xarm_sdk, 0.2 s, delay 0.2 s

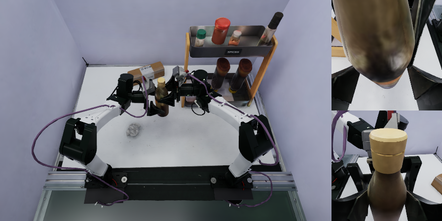R 327 41 266, 3 100 -4, 100 -3 -3, 59. L 327 34 205, 6 -99 -15, -100 -6 0, 92. Camera -161 19 949, 51 0 -86, 0 -100 0
right.set_servo_cartesian([326.9, 41.4, 265.6, -139.6, -86.9, 48.1])
right.set_gripper_position(522)
left.set_servo_cartesian([326.7, 34.1, 205.3, 178.6, -81.1, -85.0])
left.set_gripper_position(821)

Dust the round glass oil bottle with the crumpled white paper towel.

right.set_servo_cartesian([324.7, 40.3, 273.8, -159.1, -88.5, 67.5])
right.set_gripper_position(167)
left.set_servo_cartesian([322.7, 57.5, 206.4, 172.2, -80.4, -78.9])
left.set_gripper_position(850)
